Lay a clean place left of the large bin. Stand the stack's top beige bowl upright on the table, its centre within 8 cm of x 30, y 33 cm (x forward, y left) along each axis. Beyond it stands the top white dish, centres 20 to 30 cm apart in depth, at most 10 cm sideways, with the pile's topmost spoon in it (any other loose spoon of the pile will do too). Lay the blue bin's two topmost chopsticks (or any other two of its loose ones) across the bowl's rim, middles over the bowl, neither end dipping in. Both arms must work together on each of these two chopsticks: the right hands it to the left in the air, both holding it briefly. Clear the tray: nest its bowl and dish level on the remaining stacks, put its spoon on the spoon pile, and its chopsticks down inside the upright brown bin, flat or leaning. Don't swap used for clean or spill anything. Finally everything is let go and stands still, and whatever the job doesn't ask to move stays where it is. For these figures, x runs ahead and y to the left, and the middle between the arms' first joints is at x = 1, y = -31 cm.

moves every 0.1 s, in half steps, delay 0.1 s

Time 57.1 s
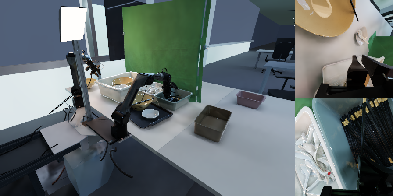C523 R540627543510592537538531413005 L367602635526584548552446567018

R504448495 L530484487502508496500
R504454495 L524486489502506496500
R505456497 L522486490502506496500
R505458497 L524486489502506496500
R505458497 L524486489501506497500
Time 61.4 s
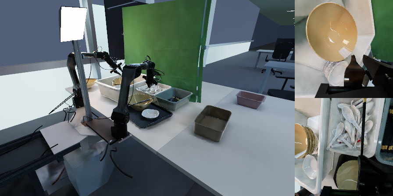C523 R501604548500589545579528446004 L437587600561577521578437503026

R443492509504478499496 L584498460501526497500
R442494507503480498496 L583498459501528497500
R442492507503480498496 L582500457501528497500
R443492509503480498496 L582500457501528497500
R443492509503480498496 L582500457499528498500
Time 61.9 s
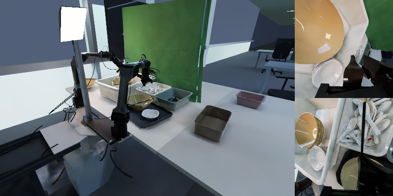C523 R490601550495588547587527458004 L454585592566574511575435487027

R447494507502480499496 L580500458499526498500
R451496506503482501496 L573502461499524498500
R463500503501486502496 L555504470499520498500
R469500501501490502496 L545506474500516500500
R476502500500492500496 L539506479498514501500
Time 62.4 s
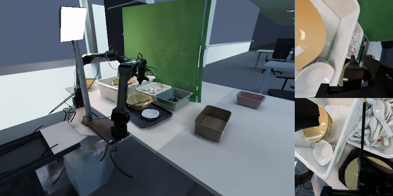C523 R481598552492587548591526469004 L468583585568573502571434475027

R478502500500492500496 L537506480497512499500
R481504501498492501496 L530510484498512501500
R486506497498494501496 L524510486498510501500
R487506499 L521510488498508501500
R487504502501496502496 L519510489497506499500
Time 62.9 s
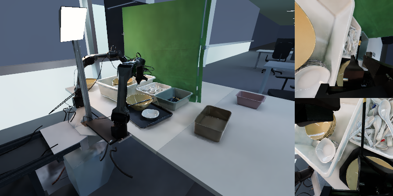C523 R478598552490587548593525473004 L474582582568573497569434469027

R486502500501494502496 L521508488497506499500
R486502500 L521508488497508499500
R487504502 L518508488498508501500
R490504499 L512510492
R493506500 L508512494
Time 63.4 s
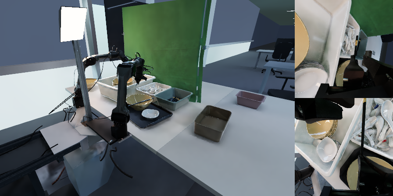C523 R477597552489587548593525475004 L477582580569572495567434467028

R496506501 L505512497
R494506499 L506512498
R494506499 L505512497
R496506501 L505512497
R498504501 L503510498
L502506499
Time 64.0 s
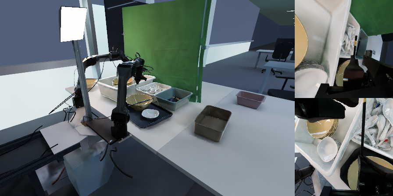C523 R476597552488587548593526475004 L477583580568573494567434466028

L502504499
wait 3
L507512496
L515522490497498499500
L523532487
L527534489
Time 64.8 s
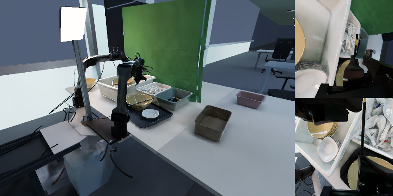C523 R476597552488587548593526475004 L478585579568573493567434466028

L524530493
L519524497
L513516498
L512512499
L512512499
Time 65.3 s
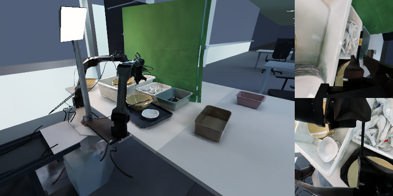C523 R476597552488587548593526475004 L482590577568573492567434466028

L514514500
L514516500
L513514501
L508506502
L507502503
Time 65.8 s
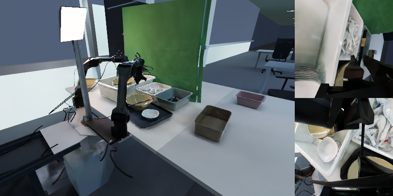C523 R476597552488587548593526475004 L484593576568573492567434466028

L504500502499496498472
L504498502499496498472
L502498503500496500486
L502500506500496500494
L501500504500496500494
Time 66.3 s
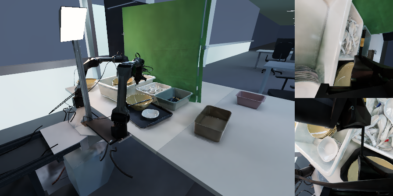C523 R475598552488587548593526476004 L485593576568573492567434467006

L501498504500496500494
L502498503
L501498504
L502498503
hold
hold
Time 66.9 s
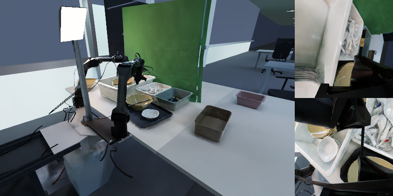C523 R475598552488587548593526476004 L485593576568573492568434468006

hold
hold
hold
R500498500500500500524
R500498500500500500524
R501484490500498500517
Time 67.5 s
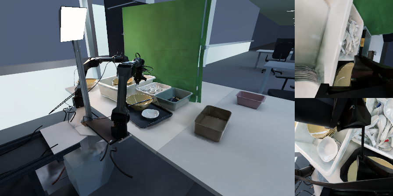C523 R476598552488587548593526476010 L485593576568573493568434468006

R503470483 L496500498
R505456475 L485500503503502501494
R504448471 L474502508501498502494
R506462477 L448504520499488503494
R504478485 L429498534499480503494
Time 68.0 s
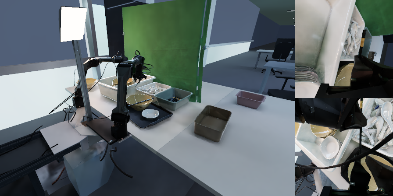C523 R476592550488587548594526476027 L483595577567574494569434470006

R504490492 L429494534498480501494
R503496493 L425494536498478501494
R504496495 L422496538498476501494
R502496496 L419500537498476504494
R502496496 L417500539498476504494
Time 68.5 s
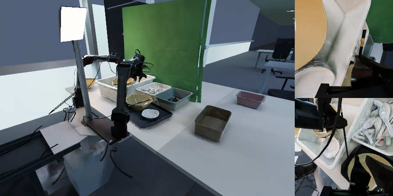C523 R476591549488587548594526476027 L469595584566575503574435482006

R501496497 L417500539498476504494
R501496497 L416500540499474503494
L416500540499474503494
L415502538497474502494
L415502538497476502494
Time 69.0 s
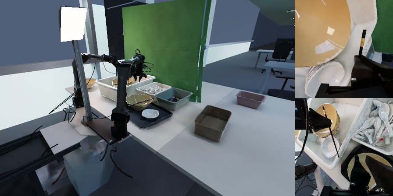C523 R476590548488587548594526476027 L455595591564576513577436495006

L416502537497476502494
L415502535497476502494
L417502534497474502494
L415502535498474504494
L415504535498474504494
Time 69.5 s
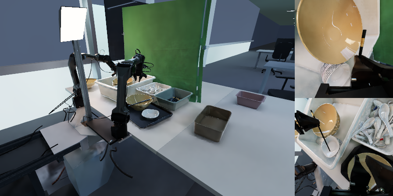C523 R476590548488587548594526477027 L437595600559577523577438512006

L415504535498476504494
L414506534495476503494
L415506531495476503494
L415506528495476503494
L416508525493478504494
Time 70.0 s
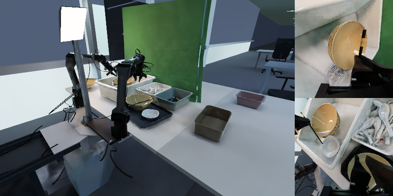C523 R476590548488587548594526477027 L420595610553578533574439527006

L414508526492478503494
L414508526492478503494
L416508525492478503494
L419506523494478502494
L421506522494478502494
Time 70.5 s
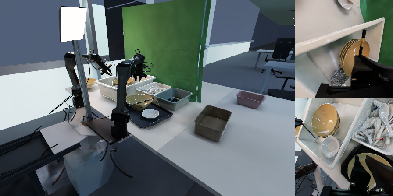C523 R476590548488587548594526477027 L403596618545580539569441542006

L421506522494478502494
L421506522493478500494
L422508524493478500494
L423508525493478500494
L424508527493478500494
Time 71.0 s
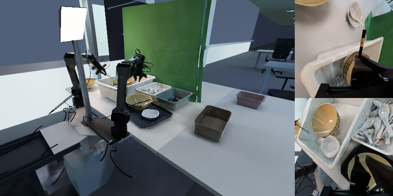C523 R476590548488587548594526477027 L386597625536581545560442555006

R501504494499504498500 L425510529493478500494
R503508486498508497500 L424512530493478500494
R503512476497512495500 L425514531490476499494
R504518471497516495500 L424514530490476499494
R507522464496520493500 L424514530492476498494
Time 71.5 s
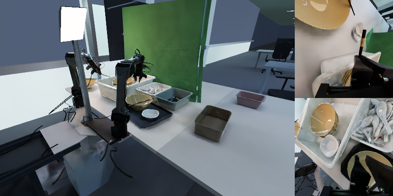C523 R477590545490588547593525473027 L370598633528582549550444566006

R507524459494522492500 L422514528493476500494
R508526454494522492500 L421514529493476500494
R509528453495524489500 L422514531491476501494
R510528450495524489500 L422518531492476498494
R510526450495526489500 L424522527492476498494
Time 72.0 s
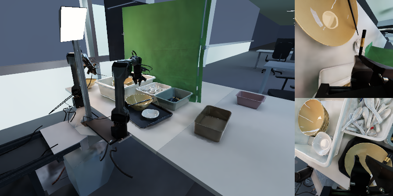C523 R478595535501590544589519458027 L354599640519584551537445575006

R510526450496526491500 L424528527492476498494
R510526450498526489500 L425530529492476498494
R510528450497524488500 L425532529493476500494
R510526450497524488500 L424532530494476499494
R510526450497524488500 L423532532496474501494
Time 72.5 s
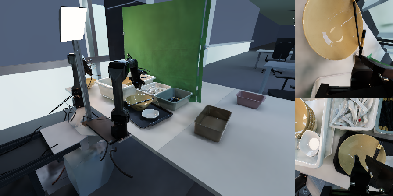C523 R479599524514591539581512443027 L339605647512586550522448583006

R509526448498524489500 L423530532496474501494
R509526448499524488500 L423530532494474499494
R509526448499524488500 L422530531494474499494
R508524454499524488500 L429534526494476499494
R508522461498520489500 L440534521494480499494
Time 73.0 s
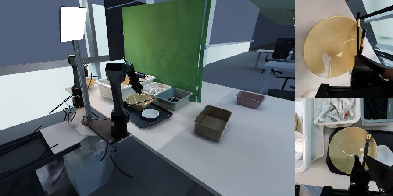C523 R481604513526590534572506431027 L325610654504587550508450586006

R506518469499516491500 L453528517497484499494
R507514474499512491500 L466526511497488499494
R506514477498510494500 L474526508498492501494
R505512479498508494500 L480524506498494501494
R504512481497506495500 L483522504
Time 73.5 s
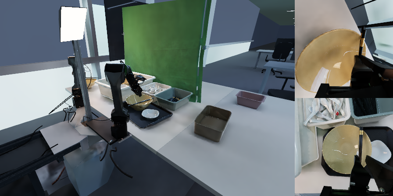C523 R482606507534589531563503422027 L316617658499588548498452588006

R503508486497504495500 L487516502
R503508486497504495500 L490514499
R503510486497504495500 L492514498500498500494
R503510483497504495500 L493518497
R503510483497504495500 L495522496
